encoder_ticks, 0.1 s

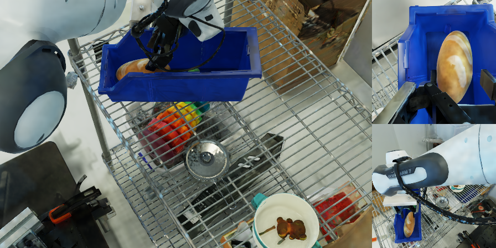R joints 24 59 1 -66 19 108 46, 590 370 111, -37 21 -91, 49 87 0, 60. Camera 341 -244 931, 24 44 -86, 88 -48 0
2326,2717,2063,1300,2265,3278,2574,60

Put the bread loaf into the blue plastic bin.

2311,2653,2070,1252,2278,3262,2560,69
